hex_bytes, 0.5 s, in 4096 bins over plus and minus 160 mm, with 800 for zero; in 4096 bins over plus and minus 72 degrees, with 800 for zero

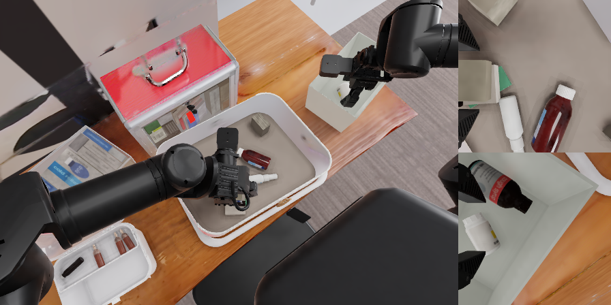R 374 722 470, 11 96 25, 14 -27 95, 68. L 8 730 143, 2 100 0, 100 -2 -5, 77. Camera 821, 0 94 34, 100 0 0

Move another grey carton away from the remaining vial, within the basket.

8008008008008008005BA802807834800800800470
